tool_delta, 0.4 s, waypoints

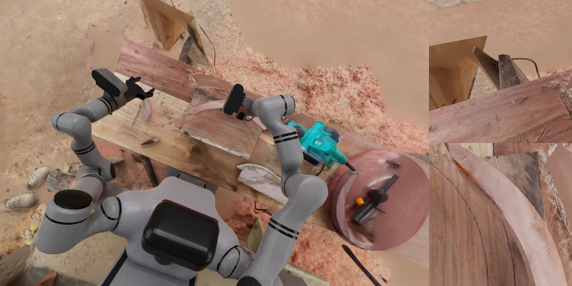R 106 810 59, -17 98 5, 40 2 92, 32. L -277 782 149, 36 81 47, 77 3 -64, 64. Camera 908, 0 99 -10, 100 0 0

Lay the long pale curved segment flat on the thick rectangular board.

R503505502499499499468
